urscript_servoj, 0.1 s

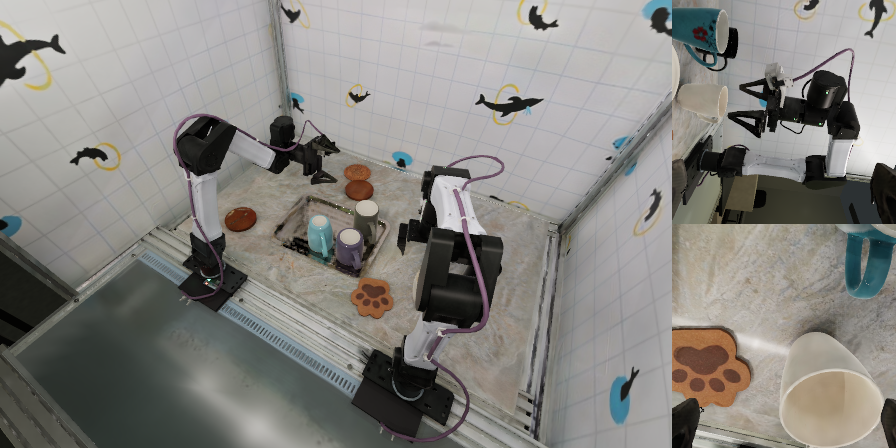R joints 18 91 78 -76 0 0, 266 -218 151, 2 0 -100, 30 -95 1, 96. L joints -6 106 56 49 85 -97, 372 108 236, 1 -100 0, 13 0 99, 96. Camera -249 -264 783, 58 34 -74, 51 -86 0
servoj([0.3219, 1.5866, 1.3556, -1.3271, -0.0056, -0.0028]) # right
rq_move(1) # right
servoj([-0.0964, 1.8493, 0.9851, 0.8537, 1.4891, -1.6912]) # left
rq_move(0) # left

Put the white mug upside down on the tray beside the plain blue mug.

servoj([0.1859, 1.4638, 1.2442, -1.3642, -0.0060, -0.0117]) # right
rq_move(0) # right
